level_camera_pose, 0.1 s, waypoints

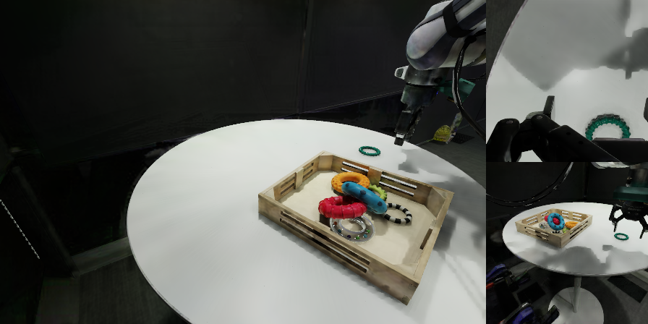R 471 312 646, -1 100 1, -72 0 -70, 88. Camera 369, -2 49 87, 100 4 0
R618578411499600501428500430088

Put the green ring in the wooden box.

R605579418500600500428499431088
